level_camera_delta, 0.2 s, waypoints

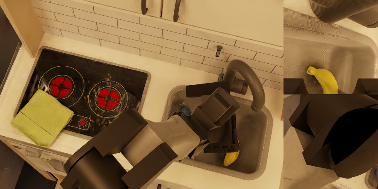R 207 954 233, 56 79 25, 83 -55 -11, 24. Camera 915, 0 93 36, 100 0 0

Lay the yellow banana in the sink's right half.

R503499500500501499493
